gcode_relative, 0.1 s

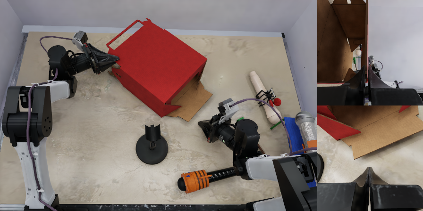R 320 -169 35, 74 57 -35, 50 -82 -28, 0. L 530 146 127, 49 -87 -1, 2 0 100, 2. Camera 13 10 862, 41 -3 -91, 0 -100 3

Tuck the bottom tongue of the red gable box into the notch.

T1 G91 G1 X0.6 Y-0.3 Z0.1
T2 G91 G1 X0.0 Y0.0 Z0.0 A0.0 B0.0 C0.0 S0.0
